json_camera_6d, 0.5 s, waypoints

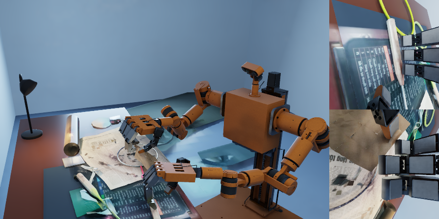R -145 210 1585, -17 92 36, 97 22 -8, 0, tips -137 -63 120, -123 -82 107, -70 -80 94, -51 -106 82. L -7 365 1361, -2 94 34, -60 26 -76, 57, tips -134 57 131, -153 123 124, -128 150 122, -100 173 117. Base. Head -17 35. Camera 858, 0 -94 -34
{"right": {"position": [-0.145, 0.210, 1.585], "rotation": [0.147, -0.340, 0.929, 0.974, 0.215, -0.076], "gripper": 0.000, "thumb": [-0.137, -0.063, 0.120], "index": [-0.123, -0.082, 0.107], "middle": [-0.070, -0.080, 0.094], "ring": [-0.051, -0.106, 0.082]}, "left": {"position": [-0.007, 0.365, 1.361], "rotation": [0.803, 0.215, -0.555, -0.595, 0.263, -0.759], "gripper": 0.057, "thumb": [-0.134, 0.057, 0.131], "index": [-0.153, 0.123, 0.124], "middle": [-0.128, 0.150, 0.122], "ring": [-0.100, 0.173, 0.117]}, "base": [0.000, 0.000, 0.000], "head": [-0.294, 0.609]}

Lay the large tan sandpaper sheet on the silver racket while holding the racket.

{"right": {"position": [-0.179, 0.263, 1.602], "rotation": [0.146, -0.340, 0.929, 0.989, 0.069, -0.130], "gripper": 0.000, "thumb": [-0.137, -0.063, 0.120], "index": [-0.123, -0.082, 0.108], "middle": [-0.069, -0.080, 0.093], "ring": [-0.051, -0.106, 0.082]}, "left": {"position": [-0.007, 0.366, 1.361], "rotation": [0.805, 0.215, -0.553, -0.594, 0.264, -0.760], "gripper": 0.056, "thumb": [-0.134, 0.056, 0.131], "index": [-0.152, 0.123, 0.124], "middle": [-0.128, 0.150, 0.123], "ring": [-0.100, 0.173, 0.117]}, "base": [0.000, 0.000, 0.000], "head": [-0.292, 0.609]}
